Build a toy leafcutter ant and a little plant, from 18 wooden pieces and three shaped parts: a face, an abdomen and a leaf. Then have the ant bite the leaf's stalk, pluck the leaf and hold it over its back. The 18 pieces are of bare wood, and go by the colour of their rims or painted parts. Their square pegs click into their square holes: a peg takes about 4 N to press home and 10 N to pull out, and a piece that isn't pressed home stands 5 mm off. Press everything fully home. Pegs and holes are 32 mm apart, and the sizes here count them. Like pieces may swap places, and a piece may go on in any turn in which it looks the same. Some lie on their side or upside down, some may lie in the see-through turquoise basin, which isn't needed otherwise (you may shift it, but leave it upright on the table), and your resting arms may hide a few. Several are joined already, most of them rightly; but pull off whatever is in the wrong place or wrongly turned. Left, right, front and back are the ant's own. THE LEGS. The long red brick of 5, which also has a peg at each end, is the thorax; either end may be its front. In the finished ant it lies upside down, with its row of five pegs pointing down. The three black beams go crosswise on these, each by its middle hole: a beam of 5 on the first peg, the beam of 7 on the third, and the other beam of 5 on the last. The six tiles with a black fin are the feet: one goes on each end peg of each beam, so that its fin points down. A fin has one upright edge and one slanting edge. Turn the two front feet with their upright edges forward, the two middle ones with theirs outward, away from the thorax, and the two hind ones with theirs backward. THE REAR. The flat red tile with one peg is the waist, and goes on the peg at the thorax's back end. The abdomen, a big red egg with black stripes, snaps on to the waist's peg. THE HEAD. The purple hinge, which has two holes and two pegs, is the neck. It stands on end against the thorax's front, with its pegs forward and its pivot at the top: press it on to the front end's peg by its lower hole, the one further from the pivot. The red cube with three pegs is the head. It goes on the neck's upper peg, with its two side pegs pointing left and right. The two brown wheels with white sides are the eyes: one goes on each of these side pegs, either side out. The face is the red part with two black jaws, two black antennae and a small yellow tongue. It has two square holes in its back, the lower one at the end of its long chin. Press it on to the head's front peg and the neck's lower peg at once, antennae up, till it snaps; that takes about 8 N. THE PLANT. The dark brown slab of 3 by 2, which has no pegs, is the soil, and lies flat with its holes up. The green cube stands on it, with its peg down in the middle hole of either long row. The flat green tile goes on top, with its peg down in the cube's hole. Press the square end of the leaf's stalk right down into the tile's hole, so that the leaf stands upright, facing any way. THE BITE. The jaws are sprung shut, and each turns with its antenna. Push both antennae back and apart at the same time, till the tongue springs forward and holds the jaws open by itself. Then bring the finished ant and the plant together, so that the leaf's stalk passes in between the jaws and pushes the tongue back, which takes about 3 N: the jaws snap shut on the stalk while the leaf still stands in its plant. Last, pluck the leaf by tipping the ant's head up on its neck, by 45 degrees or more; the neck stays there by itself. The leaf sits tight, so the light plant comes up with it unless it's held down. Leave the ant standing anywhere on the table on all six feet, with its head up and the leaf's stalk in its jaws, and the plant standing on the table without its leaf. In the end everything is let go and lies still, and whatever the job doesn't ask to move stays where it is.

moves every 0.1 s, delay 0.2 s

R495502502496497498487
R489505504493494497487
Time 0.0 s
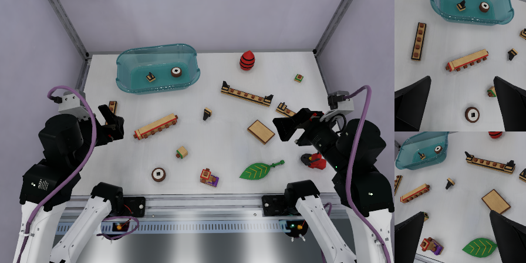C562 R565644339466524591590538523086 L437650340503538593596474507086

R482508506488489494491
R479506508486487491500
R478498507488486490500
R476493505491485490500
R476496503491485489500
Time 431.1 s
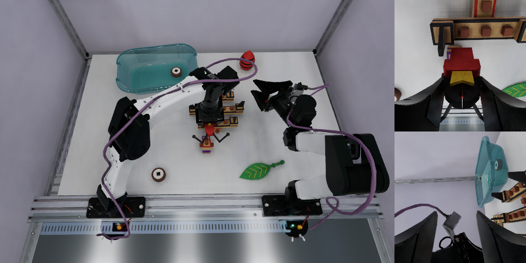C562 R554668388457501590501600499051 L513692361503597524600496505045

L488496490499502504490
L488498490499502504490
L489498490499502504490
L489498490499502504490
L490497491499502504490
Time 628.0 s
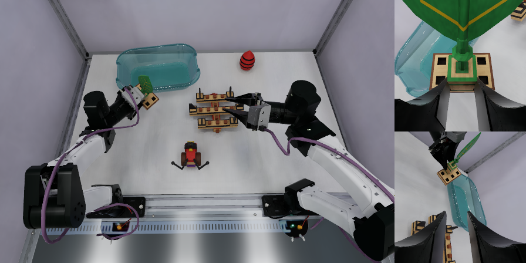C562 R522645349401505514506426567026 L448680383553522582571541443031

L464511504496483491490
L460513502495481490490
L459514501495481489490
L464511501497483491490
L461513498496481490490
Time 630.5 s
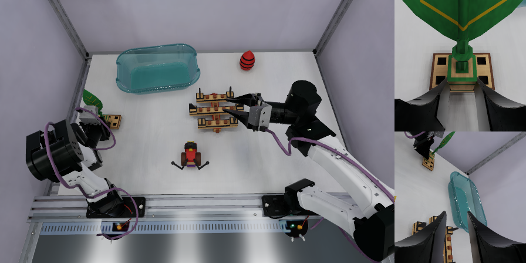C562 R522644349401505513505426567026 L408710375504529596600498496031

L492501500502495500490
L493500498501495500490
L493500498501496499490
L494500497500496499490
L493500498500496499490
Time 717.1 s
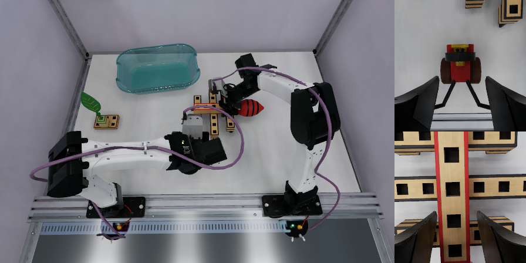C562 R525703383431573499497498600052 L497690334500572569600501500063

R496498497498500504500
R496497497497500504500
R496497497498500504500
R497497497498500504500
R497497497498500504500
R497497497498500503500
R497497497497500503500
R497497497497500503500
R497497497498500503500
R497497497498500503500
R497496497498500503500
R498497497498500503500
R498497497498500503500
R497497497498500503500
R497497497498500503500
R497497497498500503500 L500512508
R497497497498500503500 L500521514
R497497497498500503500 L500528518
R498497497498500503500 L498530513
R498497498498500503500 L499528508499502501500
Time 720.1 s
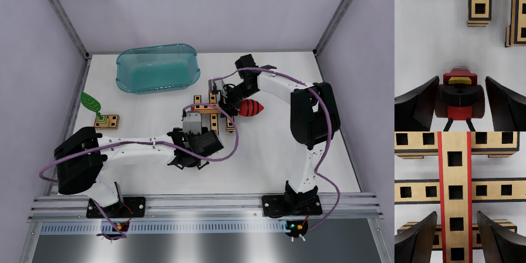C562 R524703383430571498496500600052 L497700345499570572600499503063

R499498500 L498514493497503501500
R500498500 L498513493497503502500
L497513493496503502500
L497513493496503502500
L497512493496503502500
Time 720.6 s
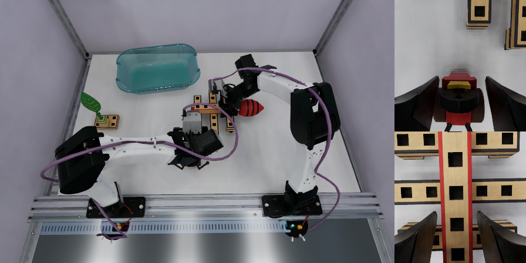C562 R524703382429571497496500600052 L497701345499569572600499503063

L497512493496503502500
L497512493496502502500
L497512493496502501500
L497512493496502501500
L497511493497502501500
L497511493497502501500
L497511493497502501500
L497511493496502501500
L497511493497502501500
L497511493497502501500
L498510494497502501500
L498509494497502501500
L499509494497502501500
L499509494497502501500
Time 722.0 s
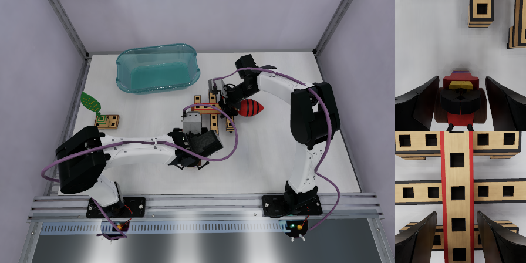C562 R524703382429571497496501600052 L496702345498570571600500503063

L499509494497502501500
L499508494497502500500
L499508494497502500500
L499508495497502500500
L499506495498502500500
L500506496
L499505496
L499505496
L499507494
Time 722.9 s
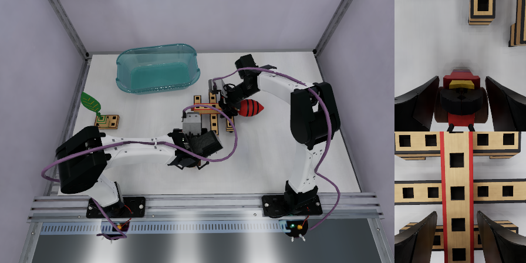C562 R524702382429571497496500600052 L496703344499571571600499503063

L498509492498502501500
L499508492498502501500
L499507493
L500506494
L500506494
L500506494
L500506494
L500505495
L500503496
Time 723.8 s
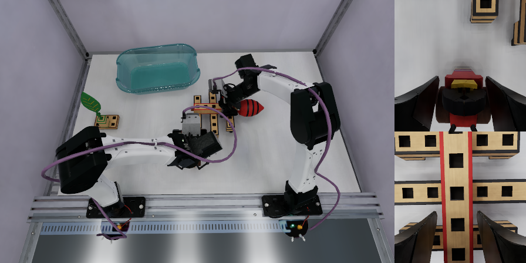C562 R524702382429571497496500600052 L495704344498571571600500502063

L499503496
L499503496
L499503496
L499503496
L499503496
L499503496
L499503496
L499503496
L499503496
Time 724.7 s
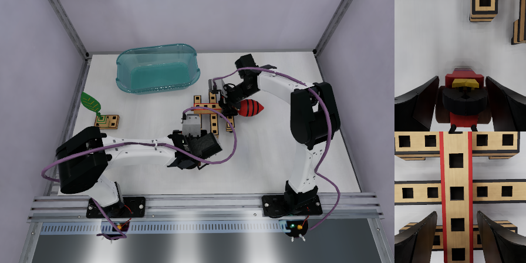C562 R524702382429571497496500600052 L496704344499570571600500502064

L499501498
R500501500 L500500500500500500500
R500501500500500500465 L500500500500500500466
R500501500500500500465 L500500500500500500466
R500501500500500500475 L500499500500500500475
R500501499500500500487 L500499501500500500487
R500501499500500500487 L500499501500500500487
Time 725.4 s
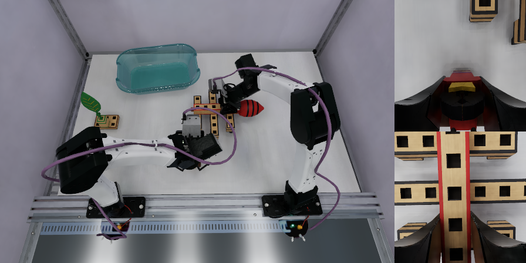C562 R524702383429570497496500600031 L496705343499571571600500502044

R500501499500500500487 L500499501500500500487
R500502499500500499490 L501484502501500498490
R500504499500500498490 L502469502501499497490
R500505500500500497490 L503454503502499496490
R501505500500501497490 L505452505503499495490
R502505501500501497490 L508442511502497492490
R502505501500501497490 L505440513500495493490
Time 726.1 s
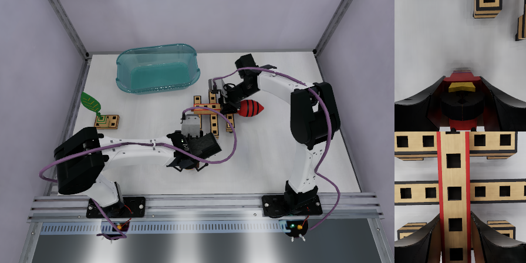C562 R524702383429570497496500600031 L495699342499572569600501501044

R502505501500501497490 L502438515497493494490
R502504501500501497490 L496442520493489493490
R502505501500501497490 L490450522488485493490
R502504501500501497490 L486465522484483494490
R502504501500501497490 L486478521482483495490
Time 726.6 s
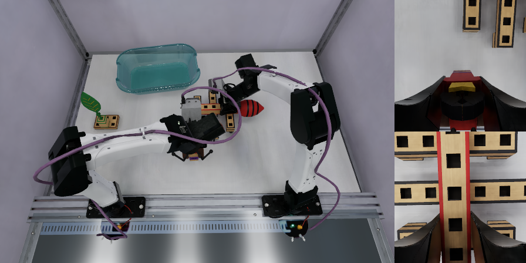C562 R524702383429570497496500600031 L497683347500576565600494508044

R502504501500501497490 L488492518481483495490
R502504501500501497490 L489498517481483494490
R502504501500501497490 L491497517482482491490
R502504501500501497490 L492494518483481489490
R502504500500500497490 L492491519484481488490
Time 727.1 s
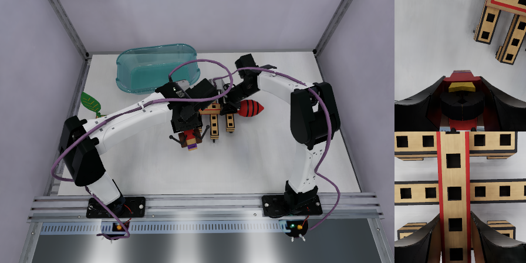C562 R524702383429571497496500600031 L491682355491591541595495532044

R502504500 L492490520485481488490
R502504500 L492490519485481487490
R502504500 L492490519485481487490
R502504500 L491489519486480487490
R502504500 L491488519486480487490
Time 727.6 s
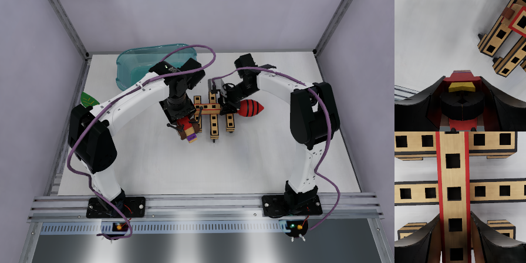C562 R524702383430571497497500600031 L487683361495597522585493552044

R501504500 L491487519487480487490
R501504500 L490486519487480486490
R501504500 L490485519487480486490
R501504500 L489484519487479485490
R501504500 L488483520487479485490
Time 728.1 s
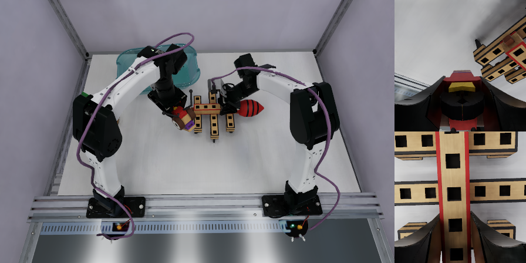C562 R524702383431572497497500600031 L482683369506600504567493574044

R501503500 L488483519487479485490
R501503500 L487486520487479485490
R501503500 L487489520488479484490
R501503500 L485498518487479484490
R501503500 L484504518486479484490
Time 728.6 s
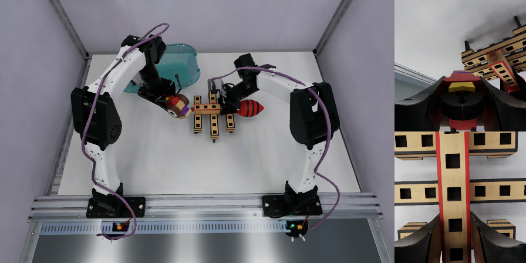C562 R524702383431572497497500600031 L476683376519598493549497587044

R501503500 L485510518487480484490
R501503500 L487513517489481485490
R501503500 L491512515491484487490
R501503500 L502508512494488489490
R501503500 L511503511497491491490
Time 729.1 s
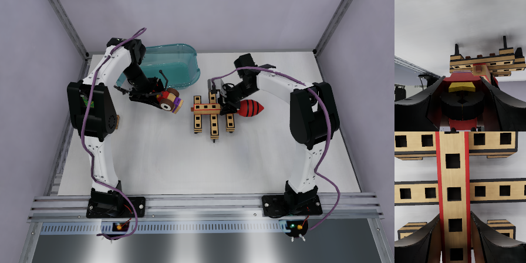C562 R524702383431572497497500600031 L468690382535592485528505596044

R501503500 L515501508498493492490
R501503500 L514500507498494494490
R501503500 L514499506498495494490
R501503500 L514500504497495495490
R501503500 L513499504497495495490
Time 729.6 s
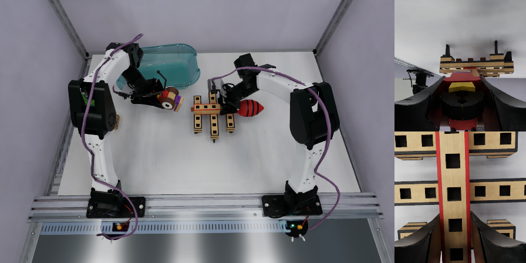C562 R524702383431572497497500600031 L470693385540590486522505597044

R501503500 L512499503497495495490
R501503500 L510498503498496495490
R501503500 L508497502498497495490
R501503500 L506496502498497496490
R501503500 L504495502498497496490
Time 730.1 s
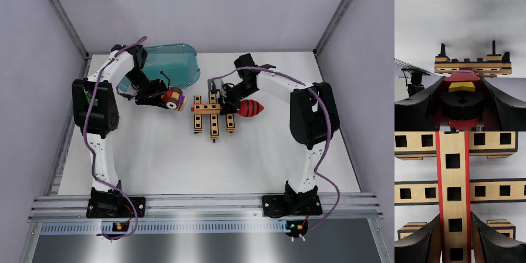C562 R524702383431572497497500600031 L473695386542590487519506598044

R501503500 L504495501498497496490
R501503500 L504494501498498496490
R501503500 L504494501498498496490
R501503500 L504494500498498496490
R501503500 L504494500498498496490
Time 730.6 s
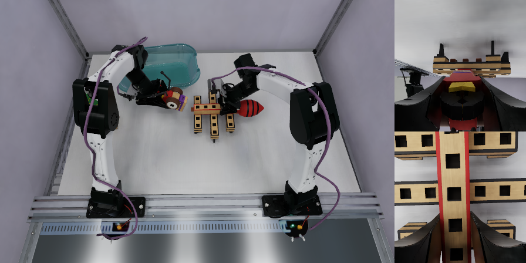C562 R524702383431572497497500600031 L474695386542590487519506598044

R501503500 L504493500498498496490
R501503500 L504493500498498496490
R501503500 L503493500498498496490
R501503500 L503493500498498496490
R501503500 L503493500498498496490
R501503500 L503493500498498496490
R501503500 L503493500498498496490
R501503500 L503494501499498497490
R501503500 L502495500
R501503500 L501496500
R501503500 L500497501
R501503500 L499497501
